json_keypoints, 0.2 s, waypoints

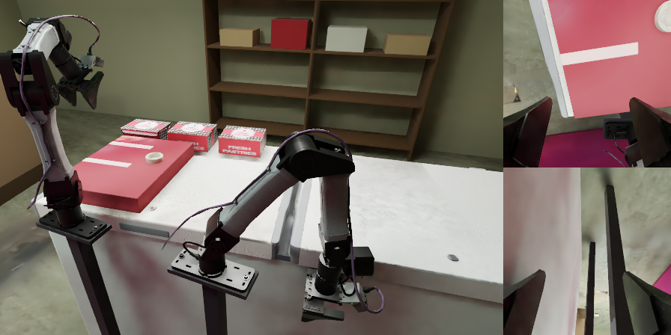R 123 -454 -149, 5 3 -100, -99 -14 -6, 85. L 268 389 282, 46 -2 -89, -1 -100 1, 86. Camera -477 -523 603, 81 33 -48, 38 -93 1
{"right": {"points": [116.6, -456.6, -29.2, 175.1, -446.0, -145.9, 71.3, -461.1, -152.0]}, "left": {"points": [213.3, 390.7, 388.6, 267.5, 335.9, 282.5, 268.5, 441.8, 281.2]}}

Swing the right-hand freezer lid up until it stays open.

{"right": {"points": [126.2, -460.5, -1.7, 205.3, -447.5, -105.8, 102.8, -464.9, -130.9]}, "left": {"points": [213.2, 390.8, 388.6, 267.5, 335.3, 282.6, 268.6, 442.3, 281.1]}}
